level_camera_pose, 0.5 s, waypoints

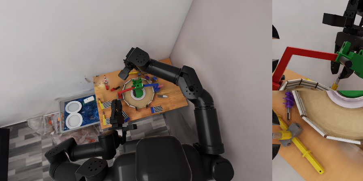R 1 819 432, 16 97 20, -78 0 62, 30. L -134 796 189, -7 -1 100, 43 90 4, 33. Camera 908, -1 95 31, 100 1 0
R500705358516597520422500562030 L466699297493499600543590504033

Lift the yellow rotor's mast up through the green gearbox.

R502718361516597520421500562031 L466699297493500600542591504033
